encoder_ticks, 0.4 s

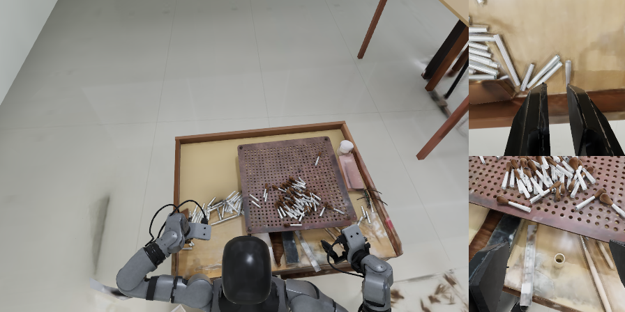R joints 38 -63 -98 -35 72 80 52, 169 -272 160, 73 33 -60, 41 -91 -1, 80. L joints -125 105 -100 -44 -22 47 -83, 192 204 72, 5 -6 -100, -100 5 -6, 15. Camera -111 25 1011, 57 2 -82, 1 -100 -2
2484,1326,935,1653,2862,2958,2639,80,629,3242,915,1544,1799,2585,1109,15

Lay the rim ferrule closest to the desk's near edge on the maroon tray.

2484,1326,935,1653,2862,2958,2639,80,657,3274,885,1531,1848,2584,1091,16
